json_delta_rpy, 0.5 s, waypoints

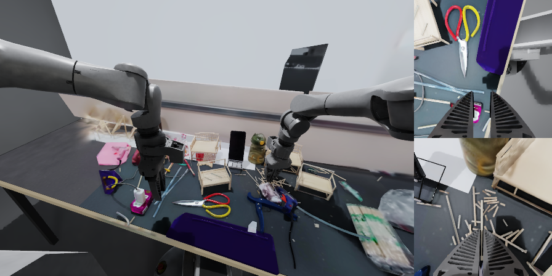R 362 -276 19, 16 2 -99, 13 -99 0, 3. L 170 187 134, 0 0 -100, -100 5 0, 35. Base. Camera -239 26 594, 87 0 -50, 1 -100 1

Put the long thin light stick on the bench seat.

{"right": {"position": {"x": 2.6, "y": -2.4, "z": 74.9}, "rotation": {"roll": -0.2, "pitch": 0.2, "yaw": -0.3}, "grip": 0.01}, "left": {"position": {"x": 0.1, "y": -0.1, "z": -0.1}, "grip": 0.30}, "base": {"forward": 0.0, "left": -0.1, "turn_left": 0.0}}
